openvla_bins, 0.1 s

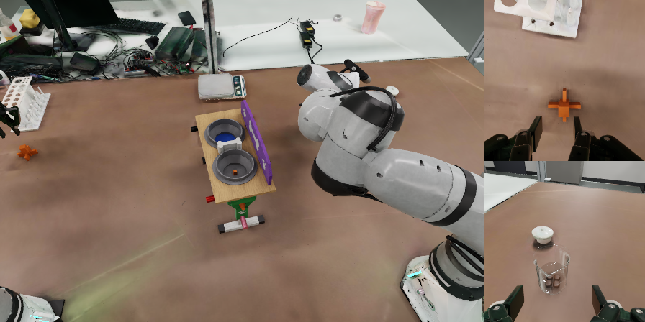R 471 -235 1178, 80 9 60, 38 69 -61, 80. L -771 -94 1028, 0 62 78, 95 -25 19, 40. Camera 857, 0 -62 -79

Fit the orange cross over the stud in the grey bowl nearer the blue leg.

128 128 128 128 128 128 231 128 128 128 128 128 128 115
